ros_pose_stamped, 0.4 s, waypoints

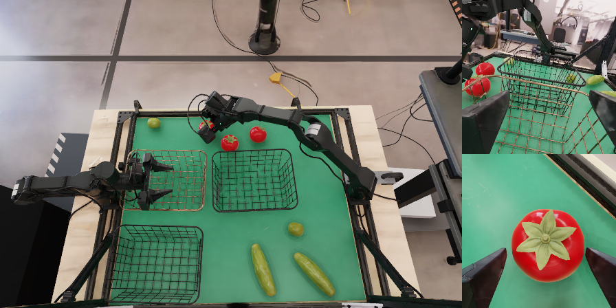R 270 95 43, 17 52 -84, 77 -60 -21, 79. L 13 216 164, 5 -100 -7, -98 -6 17, 80. Camera -309 12 1033, 43 0 -90, -2 -100 -1
right_pose: {position: {x: 0.2697, y: 0.0947, z: 0.0434}, orientation: {x: -0.874, y: -0.396, z: -0.190, w: 0.209}}
right_gripper: {position: 0.0787}
left_pose: {position: {x: 0.0130, y: 0.2156, z: 0.1642}, orientation: {x: 0.570, y: -0.460, z: 0.451, w: 0.510}}
left_gripper: {position: 0.0798}

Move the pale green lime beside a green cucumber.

right_pose: {position: {x: 0.2743, y: 0.0892, z: 0.0709}, orientation: {x: -0.874, y: -0.395, z: -0.190, w: 0.209}}
right_gripper: {position: 0.0798}
left_pose: {position: {x: 0.0130, y: 0.2156, z: 0.1640}, orientation: {x: 0.570, y: -0.460, z: 0.451, w: 0.509}}
